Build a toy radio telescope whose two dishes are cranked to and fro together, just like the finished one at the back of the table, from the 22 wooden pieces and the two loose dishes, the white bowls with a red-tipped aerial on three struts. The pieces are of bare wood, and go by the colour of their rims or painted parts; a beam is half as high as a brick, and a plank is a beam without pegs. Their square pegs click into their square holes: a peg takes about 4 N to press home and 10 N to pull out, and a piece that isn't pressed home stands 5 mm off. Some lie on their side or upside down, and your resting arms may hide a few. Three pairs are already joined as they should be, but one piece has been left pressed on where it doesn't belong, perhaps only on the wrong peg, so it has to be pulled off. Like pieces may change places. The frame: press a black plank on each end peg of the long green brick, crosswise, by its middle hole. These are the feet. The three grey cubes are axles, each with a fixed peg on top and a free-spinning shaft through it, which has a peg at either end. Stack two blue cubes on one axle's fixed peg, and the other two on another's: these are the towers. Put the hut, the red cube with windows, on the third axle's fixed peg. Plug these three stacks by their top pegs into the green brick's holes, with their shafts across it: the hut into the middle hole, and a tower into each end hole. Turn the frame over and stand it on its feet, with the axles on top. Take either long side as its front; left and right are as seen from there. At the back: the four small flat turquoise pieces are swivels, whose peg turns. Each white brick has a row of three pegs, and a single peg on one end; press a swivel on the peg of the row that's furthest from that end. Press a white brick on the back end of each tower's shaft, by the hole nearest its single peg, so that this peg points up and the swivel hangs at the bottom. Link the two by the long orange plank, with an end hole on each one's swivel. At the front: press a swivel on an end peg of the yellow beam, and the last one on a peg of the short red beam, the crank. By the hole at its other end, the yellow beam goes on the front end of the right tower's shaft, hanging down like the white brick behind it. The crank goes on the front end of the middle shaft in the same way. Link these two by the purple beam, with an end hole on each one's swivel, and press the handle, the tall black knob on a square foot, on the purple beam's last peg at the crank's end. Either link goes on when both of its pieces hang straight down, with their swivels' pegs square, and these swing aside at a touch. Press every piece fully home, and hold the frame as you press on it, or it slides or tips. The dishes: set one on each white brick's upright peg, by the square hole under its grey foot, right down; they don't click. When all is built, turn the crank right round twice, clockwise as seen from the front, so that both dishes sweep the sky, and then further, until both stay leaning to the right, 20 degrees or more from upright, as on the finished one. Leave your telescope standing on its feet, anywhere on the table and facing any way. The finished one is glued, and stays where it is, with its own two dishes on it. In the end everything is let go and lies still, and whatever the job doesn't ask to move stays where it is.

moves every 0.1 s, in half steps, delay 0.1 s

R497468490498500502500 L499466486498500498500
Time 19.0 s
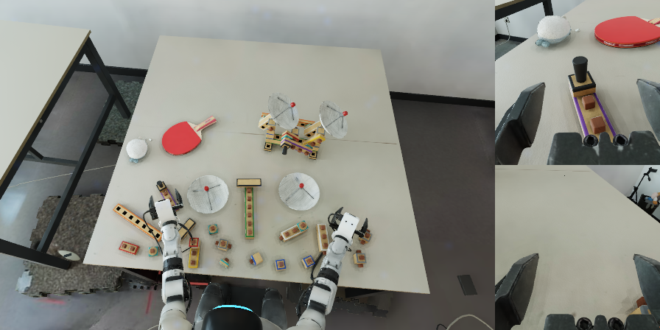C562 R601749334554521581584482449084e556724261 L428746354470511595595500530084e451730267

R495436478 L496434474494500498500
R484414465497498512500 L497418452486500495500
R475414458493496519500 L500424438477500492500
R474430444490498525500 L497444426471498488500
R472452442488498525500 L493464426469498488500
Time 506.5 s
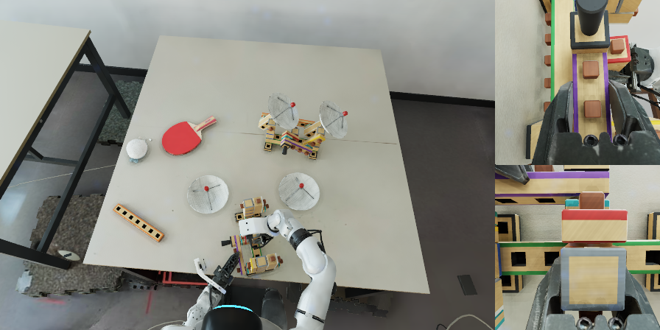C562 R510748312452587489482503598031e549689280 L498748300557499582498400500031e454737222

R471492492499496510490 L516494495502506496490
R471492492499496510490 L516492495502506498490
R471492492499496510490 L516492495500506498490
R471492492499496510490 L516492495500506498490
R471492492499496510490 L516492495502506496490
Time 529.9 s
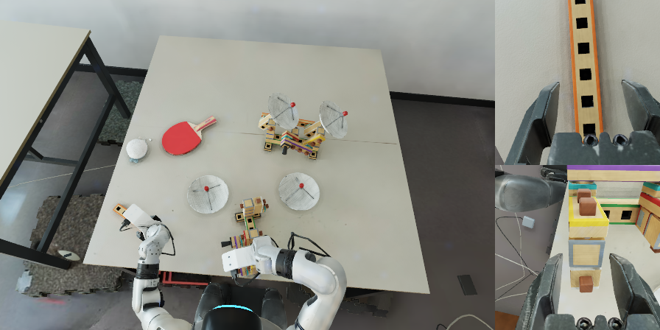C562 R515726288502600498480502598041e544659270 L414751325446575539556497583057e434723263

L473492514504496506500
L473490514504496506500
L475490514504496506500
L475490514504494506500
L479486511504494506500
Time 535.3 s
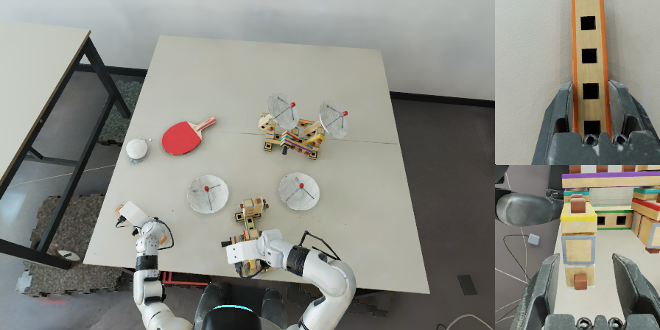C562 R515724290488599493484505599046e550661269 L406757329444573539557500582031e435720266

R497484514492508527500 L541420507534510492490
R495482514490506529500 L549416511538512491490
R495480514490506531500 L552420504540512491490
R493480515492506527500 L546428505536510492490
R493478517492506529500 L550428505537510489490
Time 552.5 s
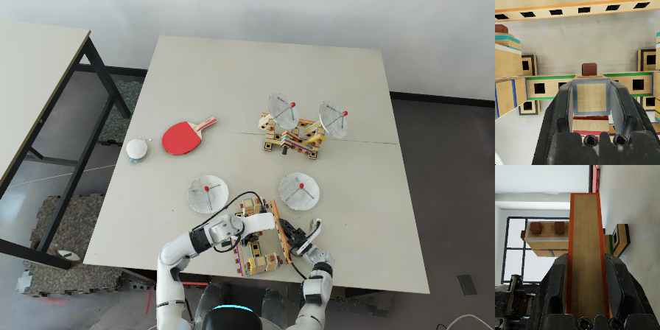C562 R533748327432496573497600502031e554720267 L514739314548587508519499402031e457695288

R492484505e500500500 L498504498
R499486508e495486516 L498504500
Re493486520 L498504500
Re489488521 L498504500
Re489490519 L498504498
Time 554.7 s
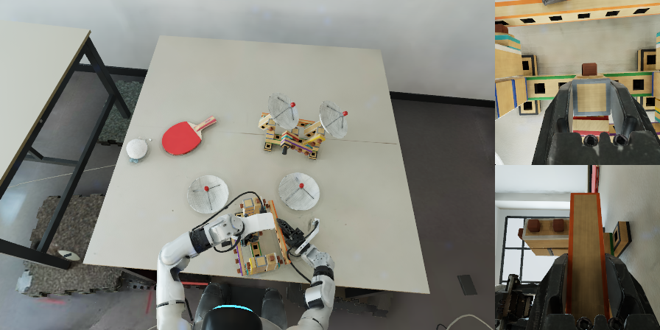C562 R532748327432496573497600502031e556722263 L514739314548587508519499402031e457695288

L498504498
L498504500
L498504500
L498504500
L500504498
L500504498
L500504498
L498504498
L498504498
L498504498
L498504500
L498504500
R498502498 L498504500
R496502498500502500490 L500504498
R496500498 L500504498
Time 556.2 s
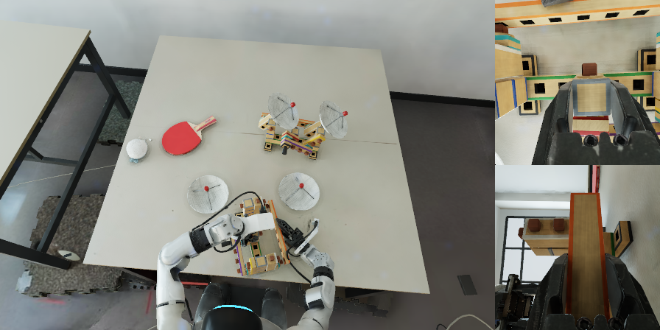C562 R531748327432496573497600502031e556722263 L514739314548587508519499402031e457695288

R494496500 L500504498
R494496500 L500504498
R494496498 L500504498
R494496498 L498504498
R496496498 L498504498
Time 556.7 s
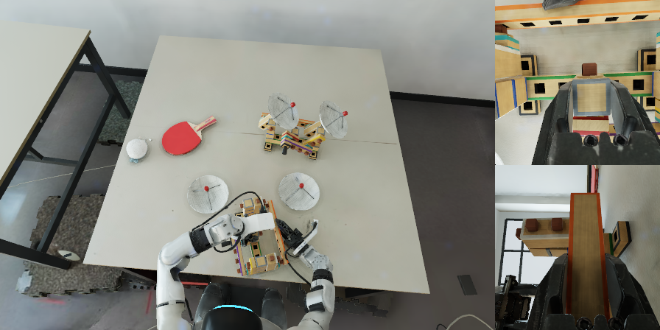C562 R531748327434497575498600503031e556724261 L514739314548587508519499402031e457695288

R496498498 L498504498
R496498498 L498504498
R496498498 L498504500
R496498498 L498504500
L498504500
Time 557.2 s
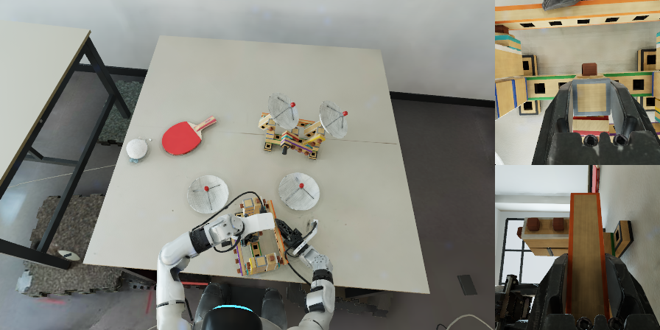C562 R530748327433496574497600503031e557724260 L514739314548587508519499402031e457695288

L500504498
L500504498
L500504498
L500504498
L498504498
L500504498
R502500496498498498490 L500504498
R503498490496496496490 L498504498
R503498490 L500504498
R504500494 L498504498
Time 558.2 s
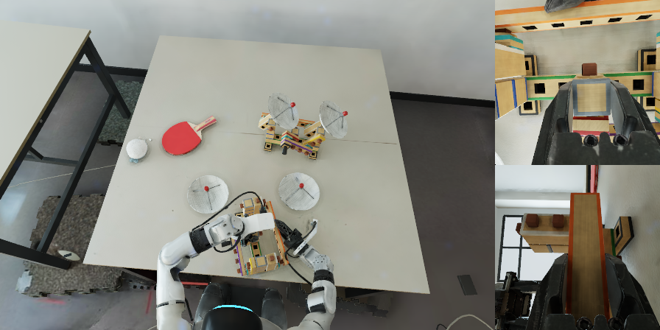C562 R530747326431498573499600502031e557724260 L514739314548587508519499402031e457695288

R502500498 L498504500
R502500498500502502490 L498504498
Re491512493 L498504500
Re492510495 L500504498
L498504500
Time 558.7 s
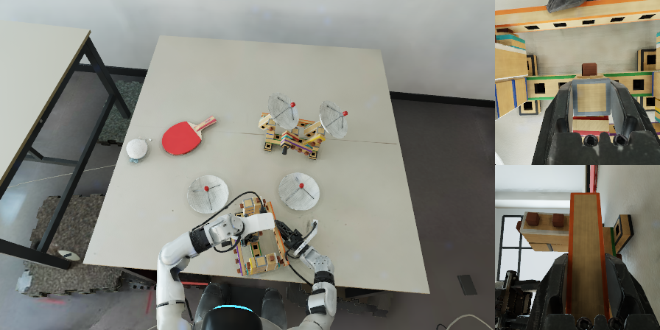C562 R530747325432498573499600501031e558724258 L514739314548587508519499402031e457695288

L500504498
L500504498
L498504498
L498504498
L500504498
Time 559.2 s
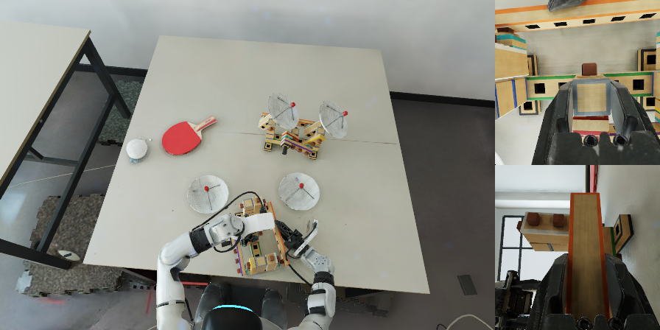C562 R530747325432498573499600501031e557725258 L514739314548587508519499402031e457695288

L498504500
L498504500
L500504498
L500504498
L500504498
R500500500498500502490 L500504498
L500504498
L500504498
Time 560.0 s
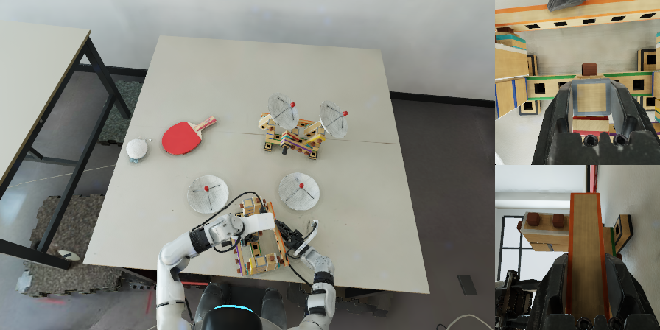C562 R530747325432498573499600501031e557725258 L514739314548587508519499402031e457695288

L498504498
L498504498
L498504498
L498504500
L498504500
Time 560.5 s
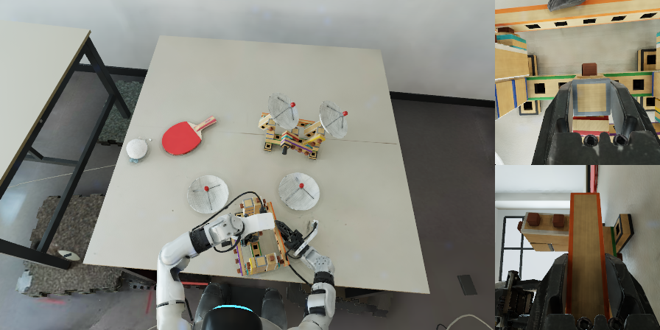C562 R531747325432498573498600501031e557725258 L514739314548587508519499402031e457695288

L498504500
L500504498
L500504498
L500504498
L500504498
L500504498
L500504498
L500504498
L500504498
L500504498
L500504498
R498500498500502500490 L500504498
L500504498
R498498498500504500490 L500504498
R498500500500506500490 L500504498
L500504498
R496500498500504500490 L500504498
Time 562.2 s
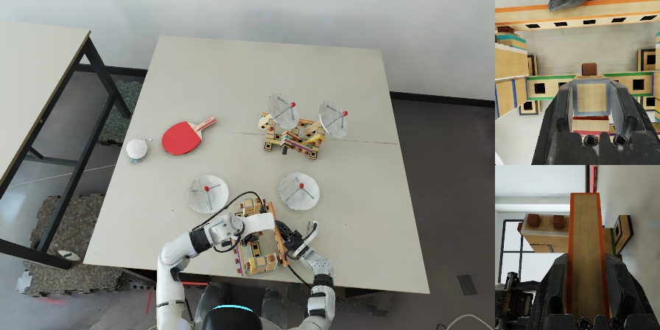C562 R530747325434498575498600501031e557726256 L514739314548587508519499402031e457695288

L500504498
L500504498
L500504498
L500504498
L500504498
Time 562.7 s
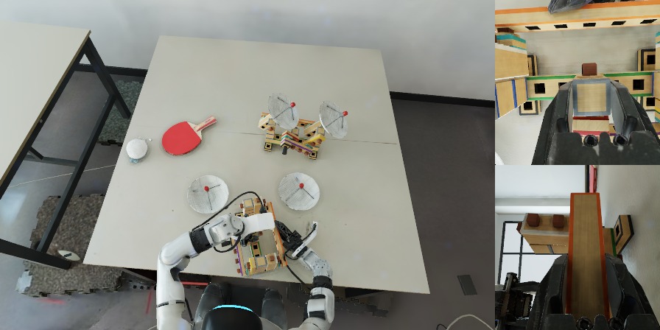C562 R530747325434498576498600501031e557727255 L514739314548587508519499402031e457695288

L500504498
L500504498
L500504498
L500504498
L500504498
L500504498
L500504498
L500504498
R492500499 L504502498500502498490
R486500497500498500490 L508498495
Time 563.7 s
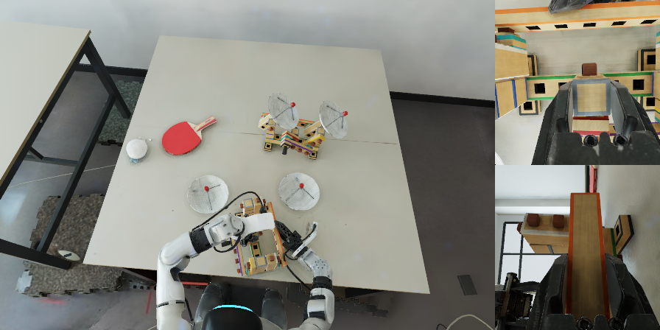C562 R530747325435498576498600501031e557728255 L514739314548587508519499402031e457695288

R484500495500496502490 L512498495500504496490
R480500495498494502490 L514496495
R476500494498492502490 L518494495500504494490
R471498492498492504490 L520490495502506494490
R473498492500492504490e484510499 L520490493502506494490
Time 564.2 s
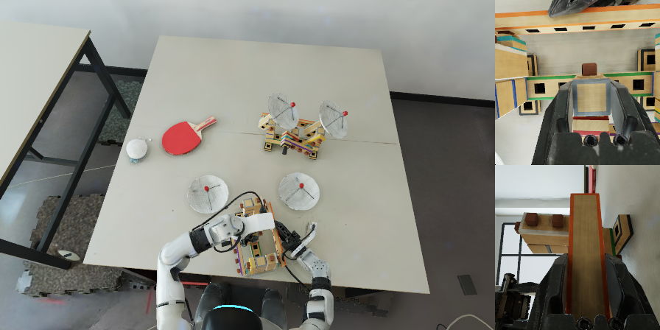C562 R529747325435499576499600500031e556728254 L514739314548587508519499402031e457695288

R475496492500492504490e486508501 L520492493502506494490
R479498491500490502490 L520492495502506494490
R477496492500490502490 L520492495502506494490
R477498492500490502490 L518492495502504494490
R479498491500490502490 L518492495502504494490
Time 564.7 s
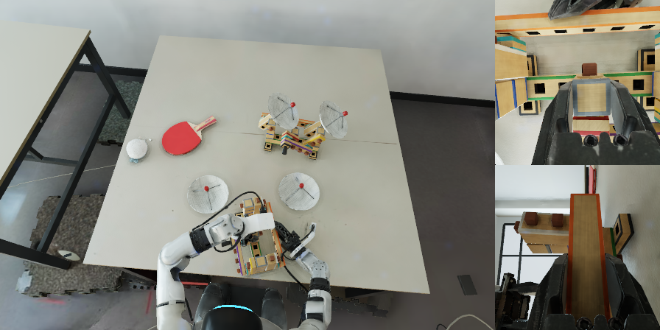C562 R529748325436499576498600500031e555729254 L514739314548587508519499402031e457695288

R481498493500492502490 L520492495502506494490
R482498495500492502490 L520492495502504494490
R484496495500494502490 L518492495502504494490
R484498495500494502490 L518492495502504494490
R484496495500494502490 L520492495501506492490
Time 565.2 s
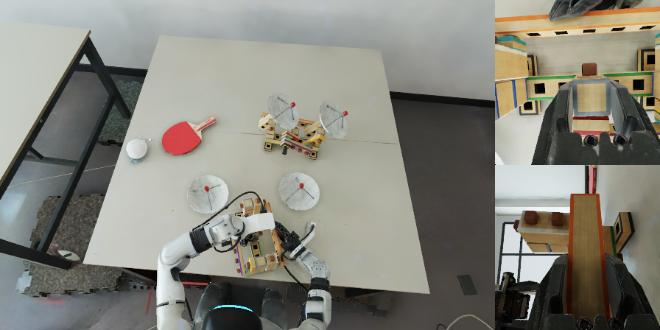C562 R528747325435499576499600501031e555729254 L514739314548587508519499402031e457695288

R484498495498494502490 L520492495501506492490
R484498495498494502490 L518492495501504492490
R483498493498492504490 L518492495502504494490
R483498493500492504490 L520492495502504494490
R483498493500494504490 L520492495500504494490
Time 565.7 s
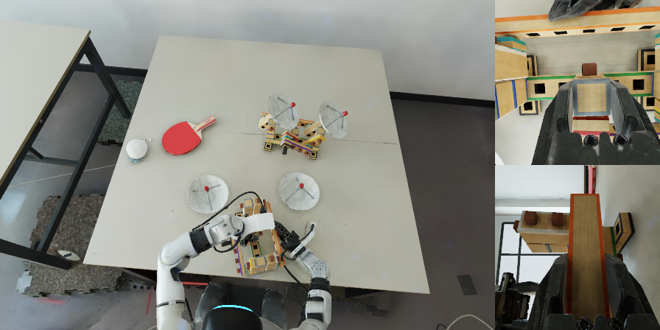C562 R528747325435499576499600500031e555729254 L514739314548587508519499402031e457695288

R484496495500494502490 L518492495502504494490
R484496495500494502490 L518492495501506492490
R486500495498494502490 L520492495501506492490
R488500495 L518492495501506492490
R488500495 L518492495502504494490
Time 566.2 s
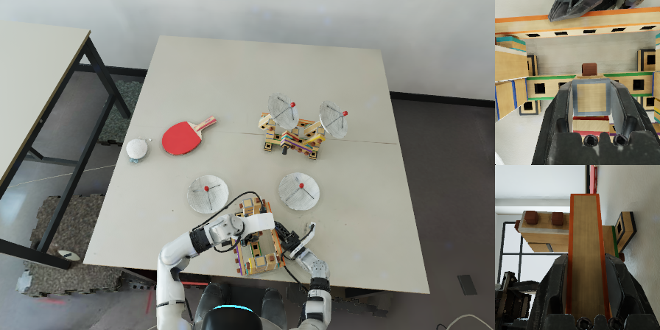C562 R528747325435498576498600501031e555729254 L514739314548587508519499402031e457695288

R488500495 L518492495502504494490
R490500497 L516492497502504494490
R492500497500496502490 L514494497502502496490
R494500498 L510494499
R496498498500498500490 L508496501
R496498498 L508496499
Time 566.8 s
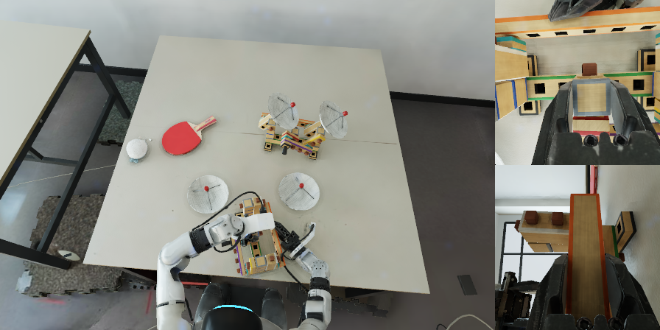C562 R528747325435498576498600501031e555729254 L514739314548587508519499402031e457695288

R494498498 L510496499
R494500498 L510496499
R494500498 L510496499
R494500496 L510496499
R494500498 L510496499
R494500498 L510496499
R494500498 L510496499
R494500498 L510496499
R494500498 L510496499
R494500496 L510496499
R494500496 L510496499
R494500498 L510496499
R500500500 L506498500500500498490
R506500500500500500490 L502500500
R510500501 L500504498498500500490
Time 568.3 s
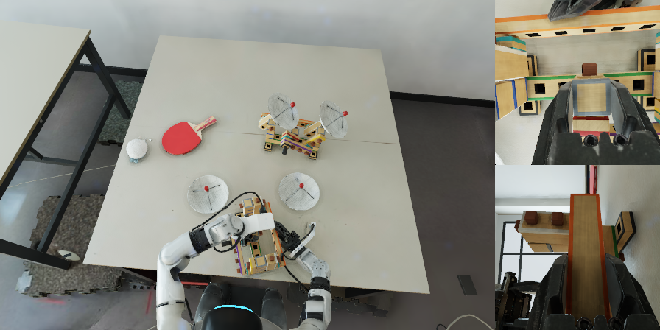C562 R528747325434498576498600500031e555729254 L514739314548587508519499402031e457695288

R512500503 L498504498498500502490
R512500501 L498504498
R510500501 L498504498
R508500501 L498504498
R508500503 L500504498
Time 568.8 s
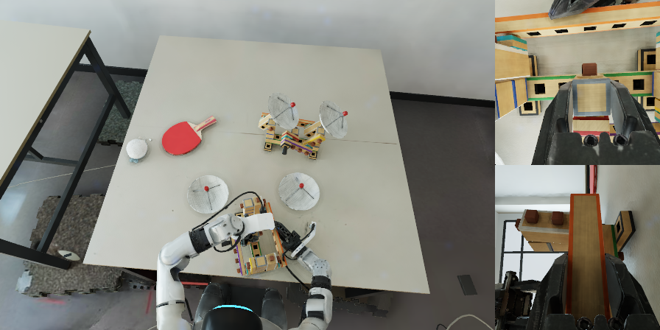C562 R529747325434498575497600500031e555728255 L514739314548587508518499402031e457695288

R508500503 L498504498
R508500501 L498504498
R508500501 L498504498
R508500503 L498504498
R506500502 L498504498
R506500502 L498504498
R506500502 L498504498
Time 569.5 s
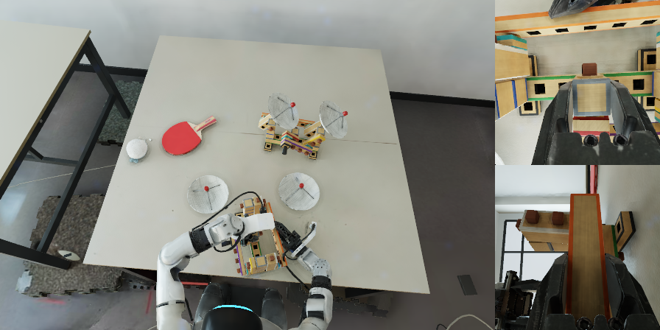C562 R529747325433498575497600500031e556728255 L514739314548587508518499402031e457695288

R504500502 L498504498
R504500502 L500504498
R504500502 L498504498
L498504498
L498504496
L498504498
R502500502500502498514 L498504498
R502500502500502498511 L498504498
R502500500500502498509 L498504498
R496506496 L498504498
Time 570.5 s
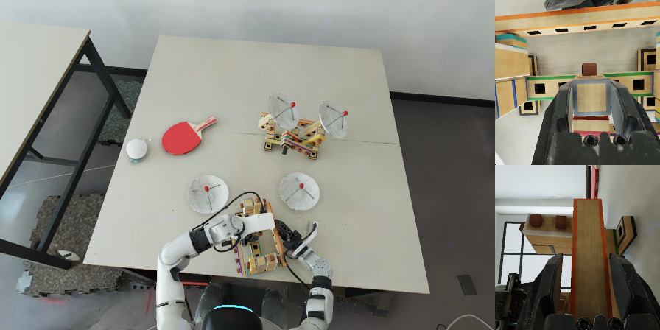C562 R530746325435498576498600501041e556728255 L514739314548587508518499402031e457695288

R496504496 L498504498
R496502498 L498504498
R510504477498498502500 L498504496
R525504458 L498504498
R530500440500496502500 L498504498
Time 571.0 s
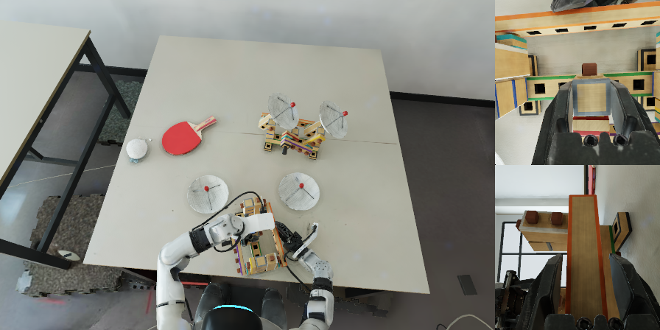C562 R531748323434500576499600499041e557728252 L514739314548587508518499402031e457695288

R529492432 L498504498
R524490434502494502500 L498504498
R516486437504494504516 L498504498
R512488443504496504516e501508450 L498504498
R510492447502498502509e495508452 L498504498
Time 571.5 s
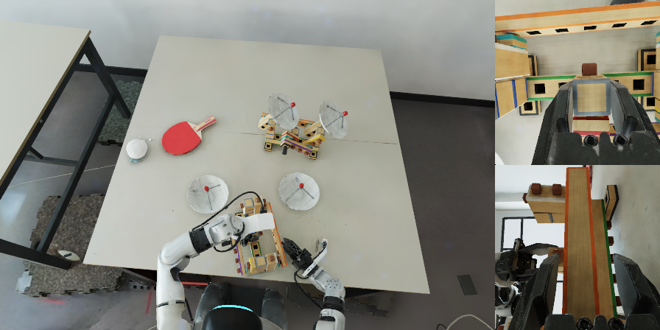C562 R537748308432499574497600499052e561729240 L514739314548587508518499402031e457695288

R511494457 L498504498
R510498467 L498504496
R504498474 L498504498
R503500478502498498500 L498504498
R503500478 L498504498
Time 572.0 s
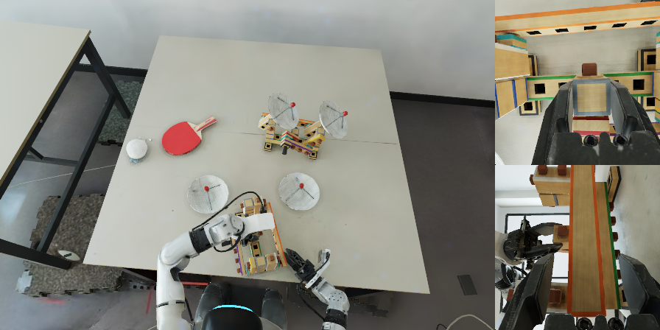C562 R538747300431498573497600500057e561730232 L514739314548587508518499402031e457695288

R501502480 L498504498
R501504480 L498504496
R501502482 L498504496
R501502484 L498504498
R503502490 L498504498
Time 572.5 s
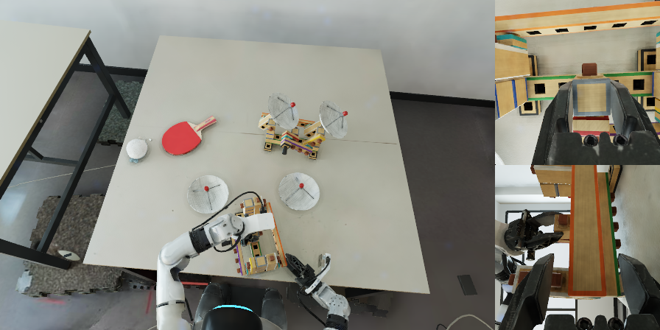C562 R537747296430498572497600500057e561730229 L514739314548587508518499402031e457695288

R504502494 L498504498
R504502496 L498504498
R504502498 L498504498
R504504498 L498504498
R504504498 L498504498
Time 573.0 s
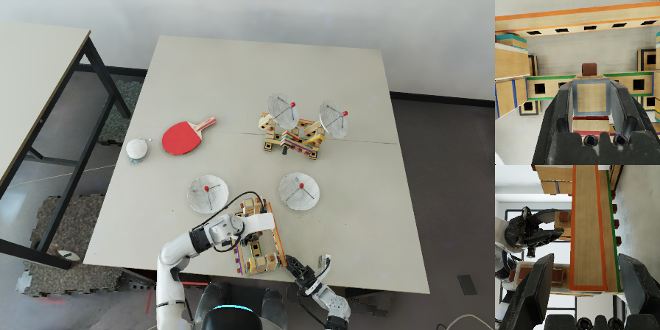C562 R537747295430498572497600501057e561730228 L514739314548587508518499402031e457695288

R504504498 L498504496
L498504496
L498504498
L498504498
L498504498
L498504498
L498504498
R489500509500498502500 L498504496
R481500515498500504500 L498504496
R477500520498500504500 L498504498
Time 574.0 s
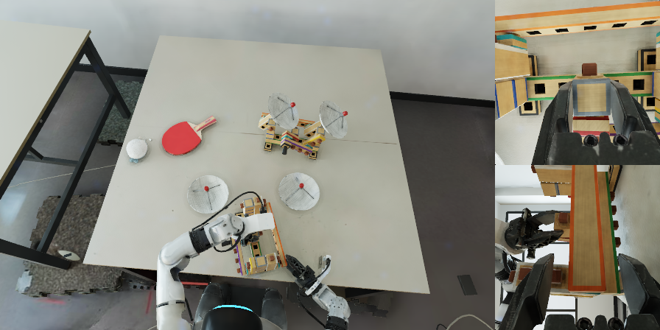C562 R537747296431498572497600500057e560730228 L514739314548587508518499402031e457695288

R481498515 L498504498
R485496513500498504500 L498504498
R487496511 L498504498
R487496511 L498504498
R485496511500500504500e481512509 L498504498
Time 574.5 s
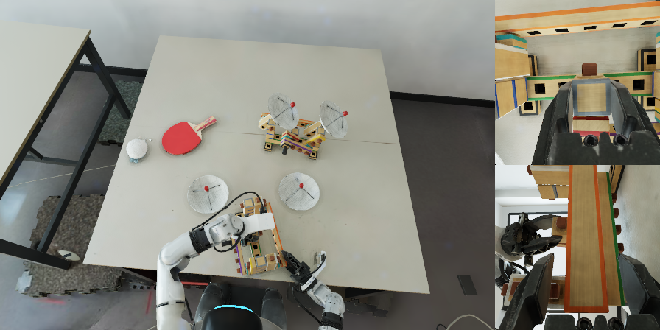C562 R534747299431497572495600499057e558732230 L514739314548587508518499402031e457695288

R483496511e479514511 L498504498
R489498509 L498504496
R494498504500498498460 L498504496
R494496502502498500460 L498504498
R494496500502498500460 L498504498
